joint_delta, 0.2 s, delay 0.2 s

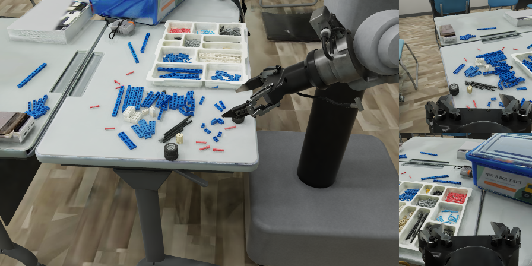R joints -125 68 70 136 31 -27 -25, 290 -334 122, 78 19 -60, 23 -97 -1, 88. L joints 118 -70 -69 -137 -26 31 31, 303 315 132, 78 -24 -58, -29 -96 0, 88. Camera 326 934 568, 5 -77 -64, -100 -7 0

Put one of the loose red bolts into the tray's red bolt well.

L488614543482386609332447
